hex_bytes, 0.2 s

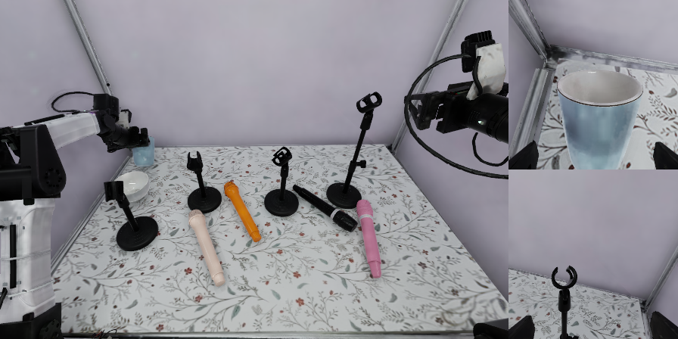R 352 184 443, -17 11 98, 97 -15 18, 92. L -452 467 717, -5 74 67, 99 -6 14, 92. Camera 579, -1 64 77, 100 1 0

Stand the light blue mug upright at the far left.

8008008008008008000007FA8047FF80E7F77FF000
